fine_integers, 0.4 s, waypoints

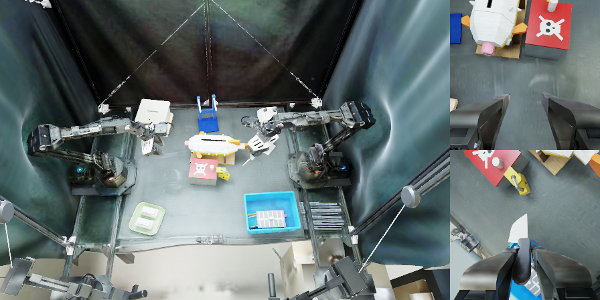R -44 -175 245, -8 34 -94, 58 -75 -32, 13. L 55 221 161, -1 -53 -85, -100 -2 2, 40. Camera -690 -14 1340, 53 -3 -85, -4 -100 1
-4388,-17475,24539,-26508,-8666,-465,1268,5464,22117,16092,19310,-18731,5227,3971

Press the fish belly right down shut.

-8469,-19304,23539,-24868,-12484,-1931,0,4758,24349,16092,19952,-19147,4919,4000
